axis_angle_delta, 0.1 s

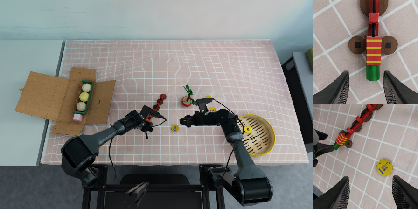R 246 -159 155, 19 56 -81, 33 -81 -48, 49. L 250 61 50, 15 -5 -99, -52 -85 -3, 40. Camera 6 -21 1016, 35 0 -94, 0 -100 0

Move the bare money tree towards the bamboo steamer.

right position: 3.9 -1.4 5.7; rotation: -0.69 -0.68 -0.25 18.7; gripper: 5.0
left position: 0.5 -1.0 1.6; rotation: -0.83 -0.48 0.26 3.8; gripper: 4.0
